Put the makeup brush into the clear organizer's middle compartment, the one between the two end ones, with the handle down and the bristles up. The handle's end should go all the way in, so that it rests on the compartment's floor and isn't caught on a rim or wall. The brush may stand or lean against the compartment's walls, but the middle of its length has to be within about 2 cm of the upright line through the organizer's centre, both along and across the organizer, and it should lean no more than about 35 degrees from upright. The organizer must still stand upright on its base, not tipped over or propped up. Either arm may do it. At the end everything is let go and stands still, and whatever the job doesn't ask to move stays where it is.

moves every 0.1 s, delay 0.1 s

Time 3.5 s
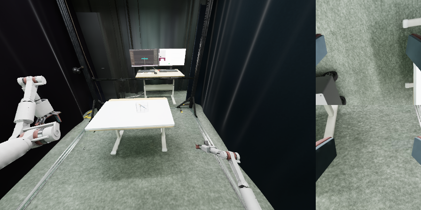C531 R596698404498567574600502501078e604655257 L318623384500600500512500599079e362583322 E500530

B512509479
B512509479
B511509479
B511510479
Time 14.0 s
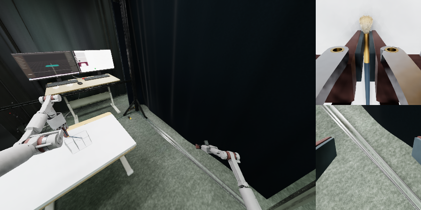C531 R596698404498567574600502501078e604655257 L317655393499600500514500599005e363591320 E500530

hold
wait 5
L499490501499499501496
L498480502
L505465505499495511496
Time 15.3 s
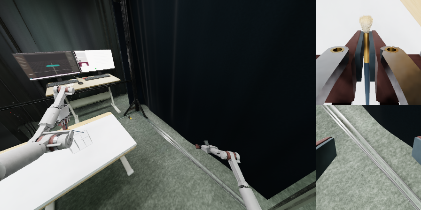C531 R596698404498567574600502501078e604655257 L324635394472596493498507600005e374592325 E500530

L549468502500494517496
L552471502500495515496e533503507
L553474501500496514496
L554476500501496513496
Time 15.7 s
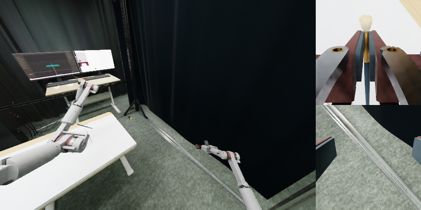C531 R596698404498567574600502501078e604655257 L345621394449585488486506599005e389594328 E500530

L556478501501497512496
L553480500500497511496
L552482500501498510496
L540486500501499507496
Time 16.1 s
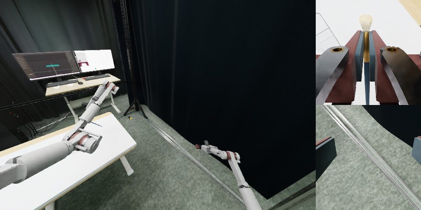C531 R596698404498567574600503501078e604655257 L367612394436575485479502598005e404591331 E500530

L530490500500499505496
L515495500
L505499500
hold
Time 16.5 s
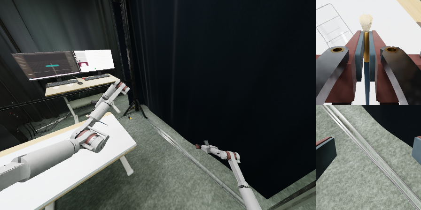C531 R596698404498567574600503501078e604655257 L378609394431571484479501598005e412589332 E500530

hold
L489493495497501505496
L480486489493502509496
L467481481489503514496
L459477476485504519496
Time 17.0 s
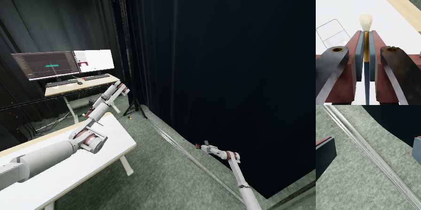C531 R596698404498567574600502501078e604655257 L373604391424562481481507598005e409590331 E500530

L456481475483503520496
L456485475483502519496
L465489480487501515496
L477494487492501511496
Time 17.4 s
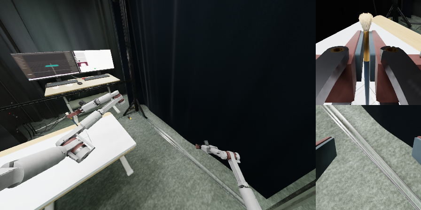C531 R596698404498567574600502501078e604655257 L355596380410534472480525595005e394597329 E500530

L489498494496500505496
L496501498
hold
hold
